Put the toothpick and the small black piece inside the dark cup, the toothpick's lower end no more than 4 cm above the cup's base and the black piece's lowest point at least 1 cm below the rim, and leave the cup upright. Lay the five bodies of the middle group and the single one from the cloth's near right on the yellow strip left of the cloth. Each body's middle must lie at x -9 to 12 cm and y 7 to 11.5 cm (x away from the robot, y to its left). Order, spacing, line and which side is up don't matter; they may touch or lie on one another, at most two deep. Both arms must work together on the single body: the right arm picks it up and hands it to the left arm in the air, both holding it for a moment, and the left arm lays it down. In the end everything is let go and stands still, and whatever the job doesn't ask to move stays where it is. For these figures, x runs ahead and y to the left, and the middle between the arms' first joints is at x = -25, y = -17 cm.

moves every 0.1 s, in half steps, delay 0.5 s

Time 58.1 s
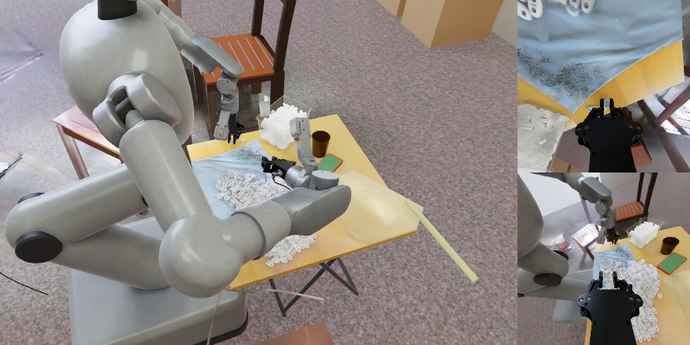C546 R510701455459541582591530530022e484645348 L478762543498600500402498520011e418657578

hold
hold
hold
hold
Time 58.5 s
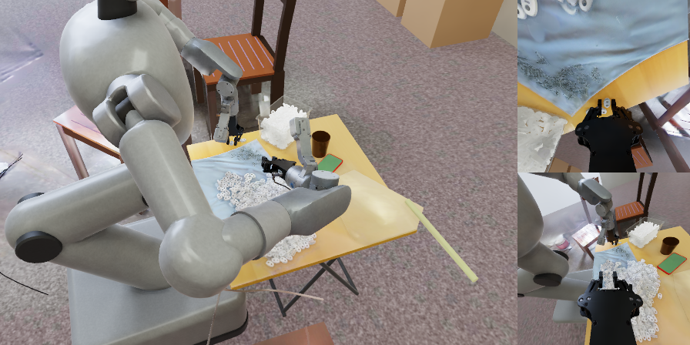C546 R510701455459541582591530530022e484645348 L477765543499600500402499520020e418658578

hold
L504472492500502500500
L507444486500506500500
L536446446501530497514
L556464409501554497514
L569482374499568498510
L570492375499570498500
L562502388499560498500
L555508402501552497500
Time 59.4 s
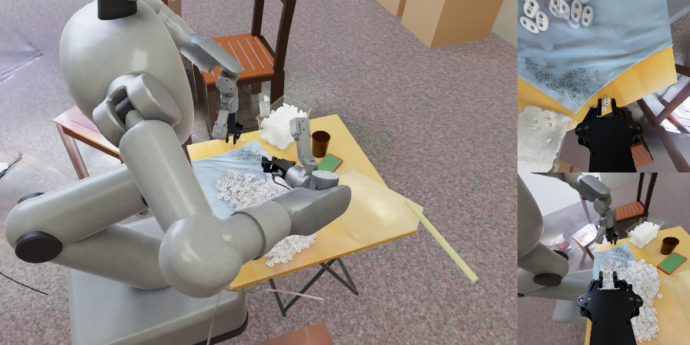C546 R510701455459541582591530530022e484645348 L478759539497600500403498525022e420657578

L543508425502530499500e574496449
L534506440500512500500e563490457
L525500473
L512500492
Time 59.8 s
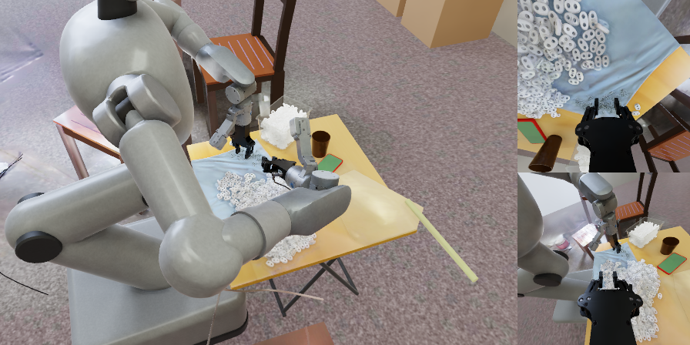C546 R510701455459541582591530530022e484645348 L488756519497600500421498561034e435660571

L505500504
L504498502
hold
hold
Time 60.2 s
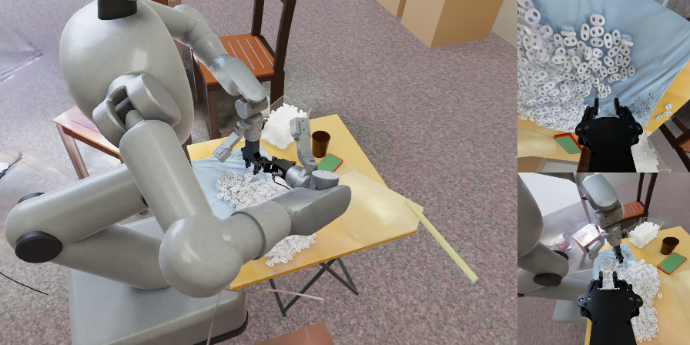C546 R510701455459541582591530530022e484645348 L496758503497600500437498578034e450661561

hold
hold
hold
L500518500
L503534501
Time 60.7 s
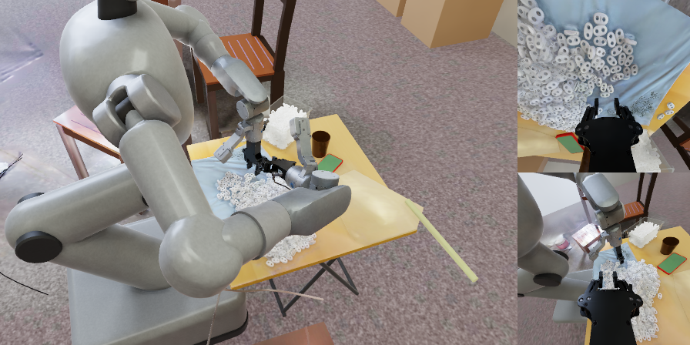C546 R510701455459541582591530530022e484645348 L497758502498600500438498578034e451661560

L498538501
L497532499
L494518499e511494495
L494506499e510488500
L497504499502502499481
L497504499502500499480
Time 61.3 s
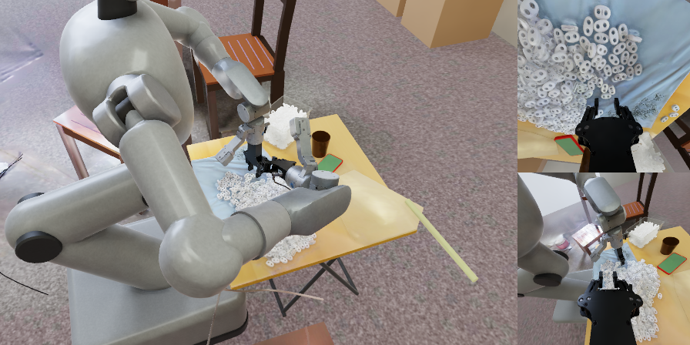C546 R510701455459541582591530530022e484645348 L498761502499600500438499578034e451662559

L497504499500500500486
L497502499498500501495
L497502499500500500495
L498502501500500500495
